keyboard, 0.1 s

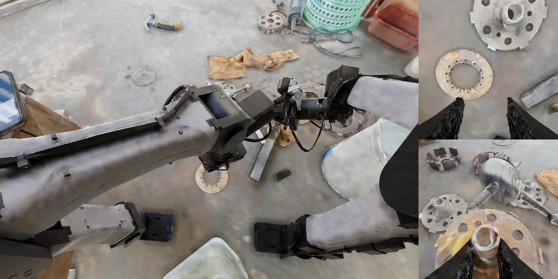R 160 453 282, -82 49 30, 36 3 93, 23. L 17 453 131, 3 100 4, 93 -4 37, 46. Camera 554, -3 92 38, 100 3 0

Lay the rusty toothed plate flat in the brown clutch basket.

R> d2 f2 w2 e1 x23 L> d2 f4 x6
